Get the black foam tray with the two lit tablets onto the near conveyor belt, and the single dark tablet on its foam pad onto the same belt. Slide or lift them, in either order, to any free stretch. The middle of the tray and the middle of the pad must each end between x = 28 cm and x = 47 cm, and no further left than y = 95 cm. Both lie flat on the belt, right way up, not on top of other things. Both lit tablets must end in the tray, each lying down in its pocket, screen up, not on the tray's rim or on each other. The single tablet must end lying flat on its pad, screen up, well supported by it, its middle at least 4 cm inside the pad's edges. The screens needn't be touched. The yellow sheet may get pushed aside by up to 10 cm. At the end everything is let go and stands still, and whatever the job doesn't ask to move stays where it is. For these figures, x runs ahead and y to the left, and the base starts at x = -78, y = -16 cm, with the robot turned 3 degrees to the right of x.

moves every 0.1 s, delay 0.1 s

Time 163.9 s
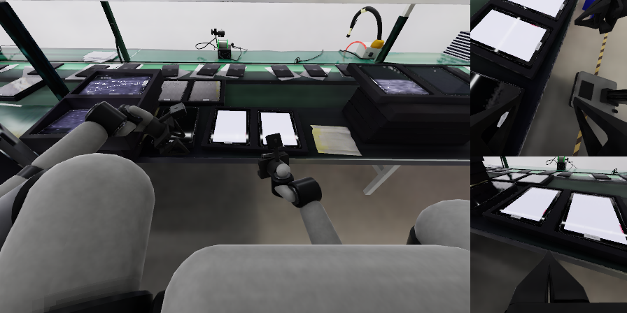C546 R528619366472541587595500531000e568611246 L460605366560577522534501406089e419568265

L505503497e520536499
Le516527499
L497496501
L498497500
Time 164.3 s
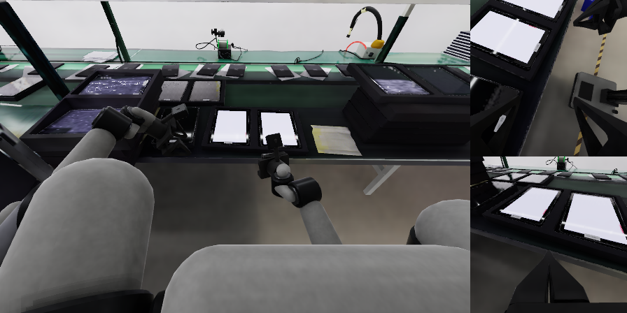C546 R528619366472541587595500531000e568611246 L462606365562576521532500405089e423576265

L496499500
hold
hold
hold
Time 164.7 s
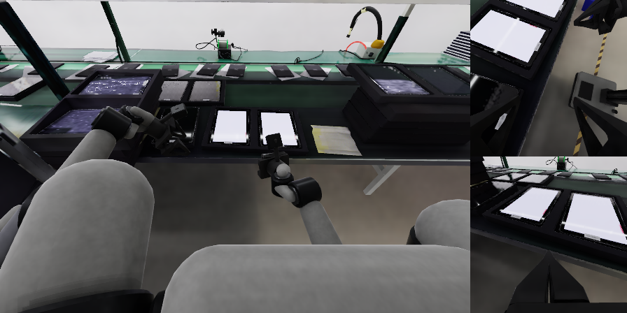C546 R528619366472541587595500531000e568611246 L462606365561576521533499406089e424577265

L499498501
hold
hold
hold
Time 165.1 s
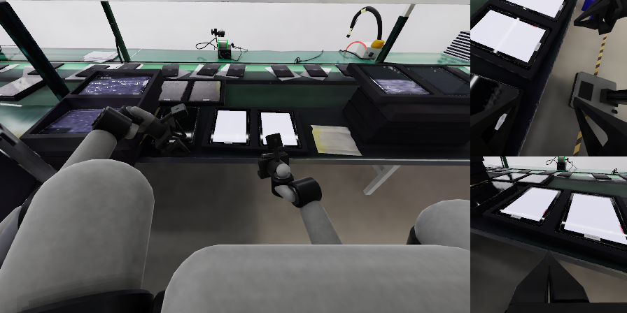C546 R528619366472541587595500531000e568611246 L462606365561576521533500406089e424576267

hold
R502500500 L503503509499501508500
R505501500501501501500 L506507517497502516500
R507502501 L508504524497503519500
R506504500501501501500 L503498528499502519500
R505505499501501501500 L506499528499503519500e512466537
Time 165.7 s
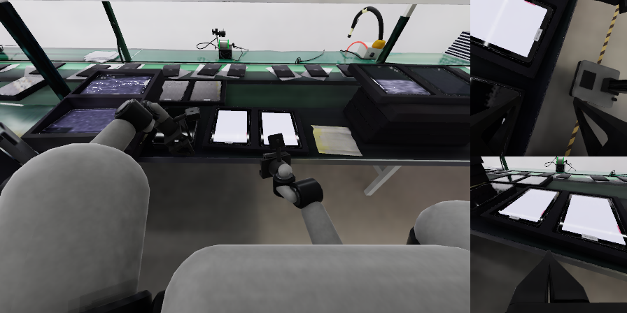C546 R530619366473538588596500530000e568611244 L464612372538591513529501404089e427568278

R505506499 L509502525497504518500e517467537
R505506499501501501500 L506500527498503519500
R505505500e495500494 L506497529499503519500
R504506500e494500495 L511501525498504518500
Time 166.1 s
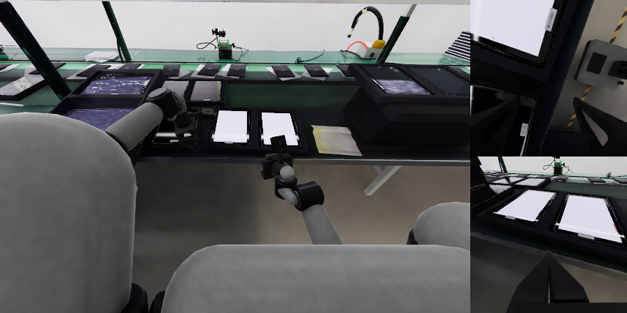C546 R531620366472537589596501529000e568611243 L465615381516598508525504403089e435560290

R505505501500502500500 L512506522497504518500
R505503507 L509513515498503511500e527485521
R506506512 L508517509500503504500e517492511
R505506515 L504516507
